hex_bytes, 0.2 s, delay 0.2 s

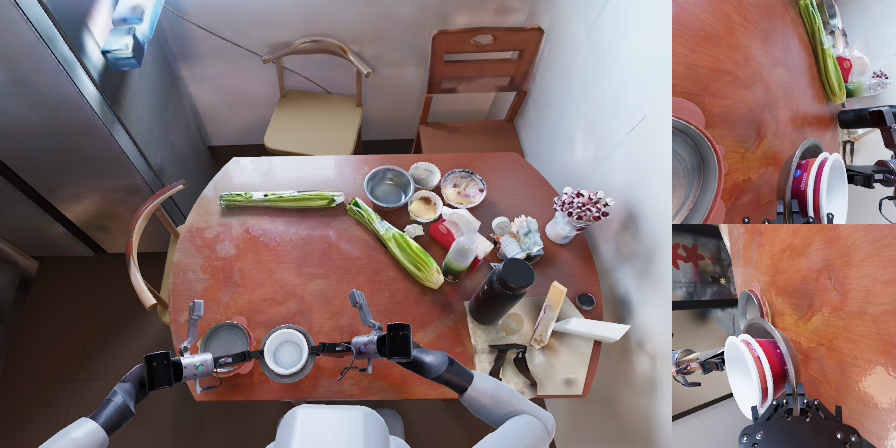R -76 1131 248, -80 60 6, 60 80 2, 5. L -225 1130 240, 77 58 28, 60 -80 1, 9. Camera 1241, -2 87 49, 100 2 0

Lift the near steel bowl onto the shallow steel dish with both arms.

8147AF87D800800800FFF8407A279B800800800FFF
